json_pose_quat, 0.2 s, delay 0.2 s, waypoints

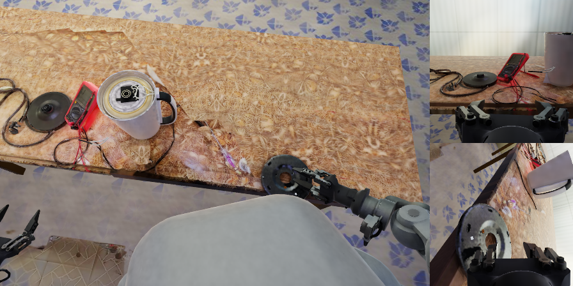R 237 -310 61, 67 59 -46, 52 8 85, 47. L 298 459 114, 89 -35 -28, -36 -93 1, 89. Camera 89 -24 842, 36 -8 -93, -22 -98 0
{"right": {"position": [0.237, -0.310, 0.061], "rotation": [0.144, 0.459, 0.721, 0.499], "gripper": 0.047}, "left": {"position": [0.298, 0.459, 0.114], "rotation": [0.115, 0.785, -0.146, 0.591], "gripper": 0.089}}

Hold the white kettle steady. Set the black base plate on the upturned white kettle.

{"right": {"position": [0.190, -0.325, 0.057], "rotation": [0.197, 0.412, 0.713, 0.533], "gripper": 0.046}}
